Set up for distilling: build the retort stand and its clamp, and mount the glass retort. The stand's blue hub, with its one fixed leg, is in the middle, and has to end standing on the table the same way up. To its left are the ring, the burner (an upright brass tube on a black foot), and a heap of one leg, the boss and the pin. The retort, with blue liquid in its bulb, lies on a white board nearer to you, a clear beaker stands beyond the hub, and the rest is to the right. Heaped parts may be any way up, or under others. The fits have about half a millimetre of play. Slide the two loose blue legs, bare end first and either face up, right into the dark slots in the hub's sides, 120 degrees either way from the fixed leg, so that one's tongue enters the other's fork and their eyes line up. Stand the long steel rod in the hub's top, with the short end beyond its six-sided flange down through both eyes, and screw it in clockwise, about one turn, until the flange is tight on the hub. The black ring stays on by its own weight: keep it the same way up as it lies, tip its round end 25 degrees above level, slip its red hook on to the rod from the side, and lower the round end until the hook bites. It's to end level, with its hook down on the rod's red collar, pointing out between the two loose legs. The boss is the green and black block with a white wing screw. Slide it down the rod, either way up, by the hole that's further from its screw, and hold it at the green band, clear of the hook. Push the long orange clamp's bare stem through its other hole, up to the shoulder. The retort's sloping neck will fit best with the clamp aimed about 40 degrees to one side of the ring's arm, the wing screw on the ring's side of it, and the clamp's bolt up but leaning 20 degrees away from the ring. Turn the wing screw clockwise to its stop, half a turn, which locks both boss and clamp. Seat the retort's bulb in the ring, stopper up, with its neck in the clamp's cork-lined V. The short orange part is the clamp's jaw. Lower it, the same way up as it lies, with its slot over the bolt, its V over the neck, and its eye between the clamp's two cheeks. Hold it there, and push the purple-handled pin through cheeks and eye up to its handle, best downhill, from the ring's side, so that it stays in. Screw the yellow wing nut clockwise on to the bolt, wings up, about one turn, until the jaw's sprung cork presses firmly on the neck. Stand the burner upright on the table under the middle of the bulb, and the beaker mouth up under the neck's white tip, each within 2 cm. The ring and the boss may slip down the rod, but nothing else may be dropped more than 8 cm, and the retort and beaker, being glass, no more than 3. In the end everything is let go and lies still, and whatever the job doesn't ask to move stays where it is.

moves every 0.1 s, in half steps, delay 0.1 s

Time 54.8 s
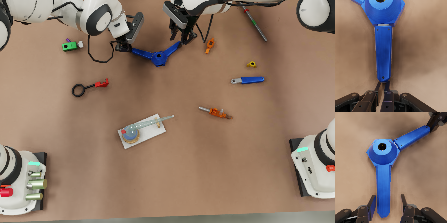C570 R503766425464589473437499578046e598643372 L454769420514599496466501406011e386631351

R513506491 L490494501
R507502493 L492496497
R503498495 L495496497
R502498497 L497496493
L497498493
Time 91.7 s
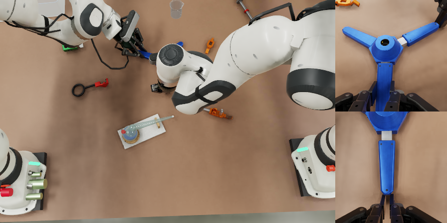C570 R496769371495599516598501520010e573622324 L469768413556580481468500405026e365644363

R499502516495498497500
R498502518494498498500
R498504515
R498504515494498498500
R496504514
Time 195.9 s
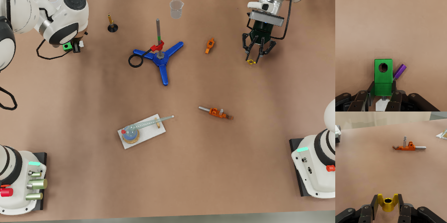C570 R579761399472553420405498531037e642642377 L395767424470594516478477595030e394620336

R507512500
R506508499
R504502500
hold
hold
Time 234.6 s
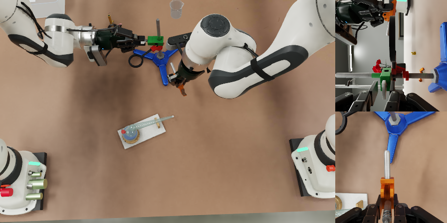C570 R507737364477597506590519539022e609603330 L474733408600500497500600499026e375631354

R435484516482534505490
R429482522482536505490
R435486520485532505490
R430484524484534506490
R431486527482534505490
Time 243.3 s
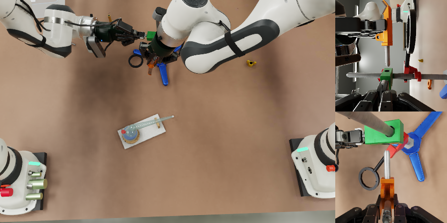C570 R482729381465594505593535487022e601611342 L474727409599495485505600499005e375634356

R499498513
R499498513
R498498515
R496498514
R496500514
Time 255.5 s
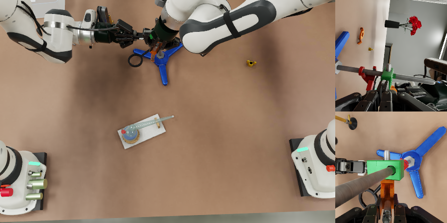C570 R484730394464593502593536491022e602615349 L473729408599501489502401510005e377630353

R502498504 L507490497524498492495
R502498504 L508490498511498493495
R502498504 L507490500507498493495
R501498503 L507490497506498494495
R501498503 L507490497504498493495
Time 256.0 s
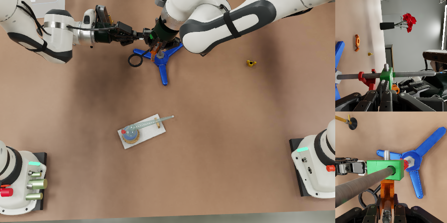C570 R484730395464593502593536491022e602615349 L473729408599501490501400495006e377630353

L507492497
L507492497
L507492497
L507492497
L507492497
L507492497
L505492496499502497520
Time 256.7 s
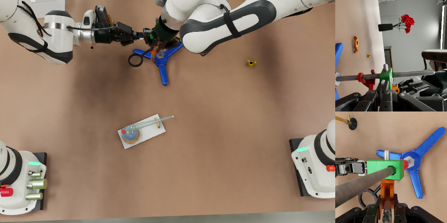C570 R484730395464593502593536491022e602615349 L473729408600500491499400493006e377630353

L505492496499502497520
L505492496498502499519
L506502499496500502509
L504510500497500505500
L504512500497500505500
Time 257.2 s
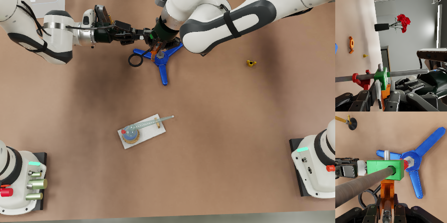C570 R484730395464593502593536491022e602615349 L473727408599497490496400492026e377630353

L504512500497500505500
L504512500497500505500
L504512500497500505500
L504512500497500505500
L504512500497500505500
L504512500497500505500
L504512500497500505500
L504512500497500505500
L504512500497500505500
L504512500497500505500
L504512500497500505500
L485512502497500505500
L465512504497500505500
L451514495494510513539
L440514486492520521539
L430512484489528529535
L428506487490532534526
L427504480490534539516
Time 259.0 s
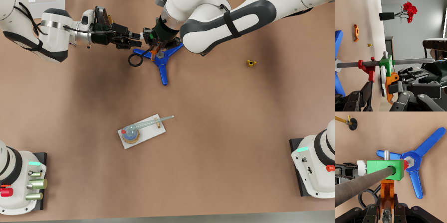C570 R484730395464593502593537491022e602615349 L470729402598504479503400495053e376629352

L429506469493534541507
L431510456494534543500
L433512445495534544500
L434512447497534546500
L437512450499532547500
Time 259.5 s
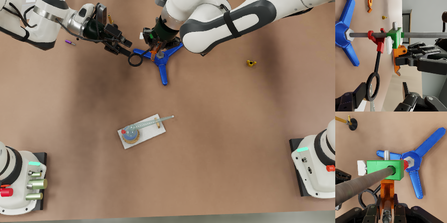C570 R484730395463593502593537491022e602615349 L461730392586523455523403496065e377624348

L435512454503530547500
L435512456508528548500
L435512456512528548500
L435512456514526549500
L437512453517526548500
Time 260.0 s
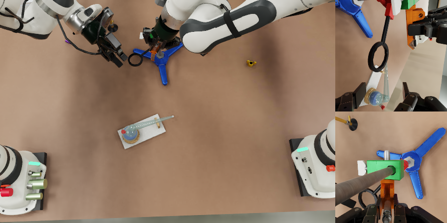C570 R484730395463593502593537491022e602615349 L455732379565543438544411485065e380619341

L438512451518524547500
L440512450523524546500
L442512449527522543500
L448510448531522541500
L452508446532522539500
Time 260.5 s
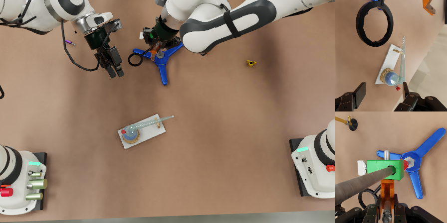C570 R484730395463593502593537491022e602615349 L451734368541562432558425467065e382613332

L459506445536522537500
L464506444538522534500
L473506442540522530500
L476506440542520527500
L484506440545520522500
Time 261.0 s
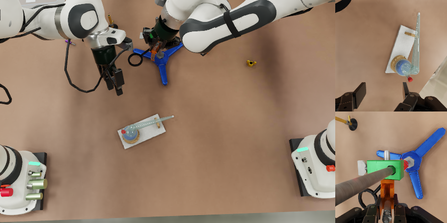C570 R484730395464593502593536491022e602615349 L449736353511581442561449440065e383606317

L488504440549520517500
L491504440549522512500
L493502441550522508500
R501500498500502500516 L495502440550522503500
R501500498500502500516 L497502446546520498500
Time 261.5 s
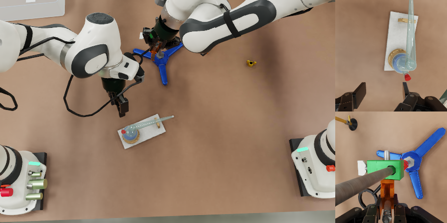C570 R484730395464593502593536491022e602615349 L452739336495594466551473418065e380601303

R501500498500502500516 L493498467535512496500
R502502497500500500515 L491496477532510494500
R507510493498500499505 L493496489528508494500
R511520490 L494498491526508493500
R512522489 L498498492523506493500
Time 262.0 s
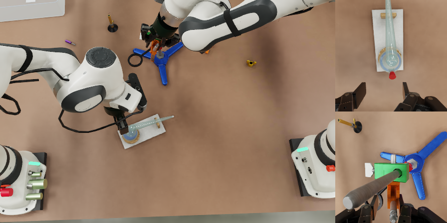C570 R483727396463593504592537491038e602614349 L454740325494599485539489408065e375599293

R511520490 L496496500518502495500
R508518491 L497494505515500495500
R505512496 L497494508513500494500
R501506498 L500494507513500494500
L500496504513500494500
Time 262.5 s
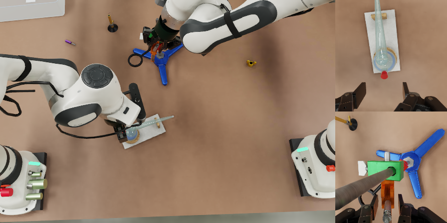C570 R484729395464593502593536491038e602614349 L454741321496600493533495406065e372599289

R496500502 L501496503513500494500
R496500502 L500494504511498493500
R496498502 L498494511510496495500
R494498501 L496492517508494495500
R494498501 L496492521507494497500
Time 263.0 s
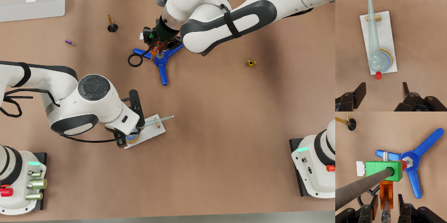C570 R485730395464593502593536491038e602614349 L455741318498600498529498404065e371599287

R496498500 L498492522506494499500
R496498500 L498494522504494498500
R496498500 L499494521504494498500
L499494521504494498500
L496496517
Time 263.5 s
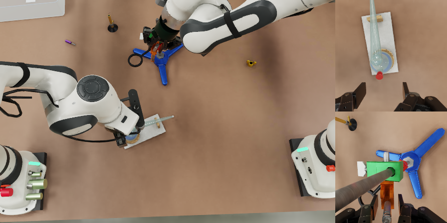C570 R484730395464593502593536491038e602614349 L455741318498600499530499405065e370599286

L497498512
L497500508
L498500503
hold
hold
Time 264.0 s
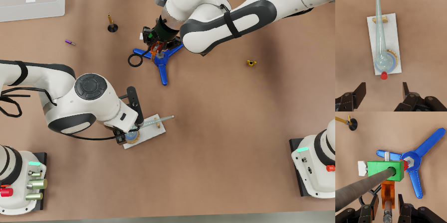C570 R484729395464593502593536491038e602614349 L454740320499600500532500405065e370599286

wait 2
R505486484 L515506507500496500500
R509472470 L526512514500492500500
R520448461501502498519 L536518518500490500500
R537428457504504493519 L544524516497488501500
R550424458506504490515 L546524510496490502500
R567418469508506484505 L547526508494490501500
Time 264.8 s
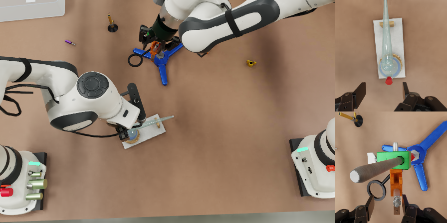C570 R482723391461592500591539489054e604612346 L456741324499600502537502407065e372599288

R578416481507508481500 L547524508494490501500
R586414491508510479500 L548524509494490501500
R574438495506508483500 L539520506496494502500
R586468510507508481500 L532522502
R599496523507510481500 L524524496
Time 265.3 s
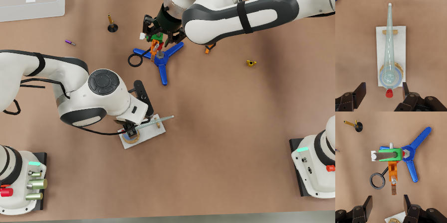C570 R489708389467594504593533486057e608604334 L461743326499600501541502409065e378600293

R612512533506512480500 L520526494
R614528541506512480500 L518528495
R610538544506510483500 L518528495
R604546542506508483500 L518528495
R583536529507506485500 L518522495
